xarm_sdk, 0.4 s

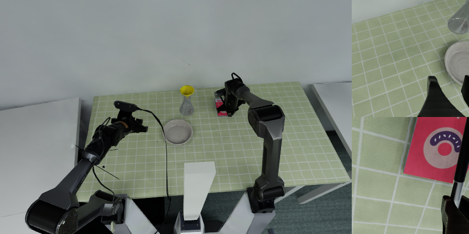R 420 -263 44, 2 -13 -99, 23 -96 13, 9. L 293 184 219, 68 -25 -69, -36 -93 -1, 29. Camera -187 35 930, 57 -1 -82, -6 -100 -3
right.set_servo_cartesian([419.6, -262.5, 43.7, 172.5, 0.3, 13.4])
right.set_gripper_position(78)
left.set_servo_cartesian([293.0, 184.2, 218.9, -179.2, -46.1, -21.5])
left.set_gripper_position(244)

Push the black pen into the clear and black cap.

right.set_servo_cartesian([418.3, -260.3, 21.6, 171.9, 4.5, 13.0])
right.set_gripper_position(24)
left.set_servo_cartesian([293.1, 184.1, 219.1, -179.1, -46.1, -21.7])
left.set_gripper_position(253)
